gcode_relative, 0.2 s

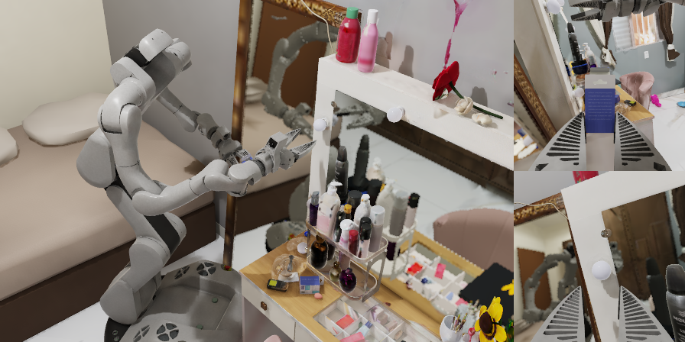R 513 97 622, 37 93 0, 90 -36 -25, 61. L 250 241 337, 82 -55 -19, -58 -79 -21, 51. Camera 904 -1463 1579, -28 78 -56, 94 34 0

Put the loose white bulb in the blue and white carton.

T1 G91 G1 X-6.4 Y-7.7 Z-26.9 A-3.5 B1.5 C-2.9 S62.3
T2 G91 G1 X0.0 Y0.0 Z0.0 A0.0 B0.0 C0.0 S49.1
